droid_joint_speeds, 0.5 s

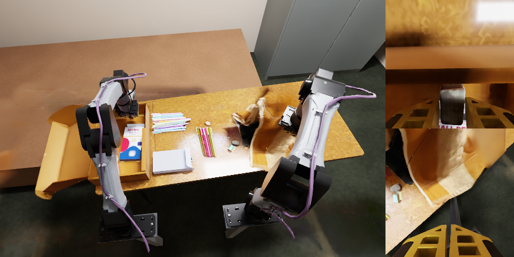R joints -33 80 85 -86 1 7, 209 -368 238, 12 -10 -99, -64 -77 0, 0. L joints 0 133 111 -60 -1 0, 480 235 55, 13 2 -99, 0 -100 -2, 19. Camera -128 -14 854, 53 -3 -85, -10 -99 -2

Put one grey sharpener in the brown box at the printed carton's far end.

[0.00, 0.00, 0.00, 0.00, 0.00, 0.00, 1.00, 0.00, 0.02, -0.06, 0.08, 0.00, 0.00, 0.84]
